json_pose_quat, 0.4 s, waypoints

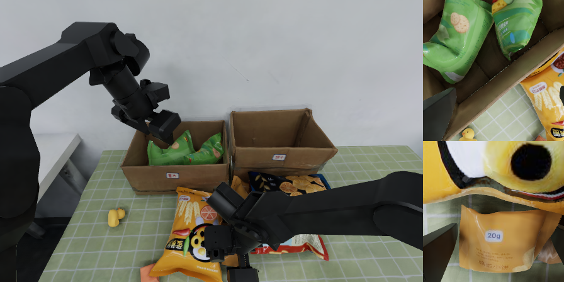R 253 7 22, 10 22 -97, 99 4 11, 79. L 453 187 238, 12 -23 -97, -59 -80 12, 86. Camera 77 47 570, 73 1 -68, -1 -100 -2
{"right": {"position": [0.253, 0.007, 0.022], "rotation": [0.042, -0.684, -0.719, -0.115], "gripper": 0.079}, "left": {"position": [0.453, 0.187, 0.238], "rotation": [0.094, 0.943, -0.305, 0.093], "gripper": 0.086}}

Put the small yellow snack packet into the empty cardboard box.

{"right": {"gripper": 0.071}, "left": {"position": [0.452, 0.187, 0.238]}}
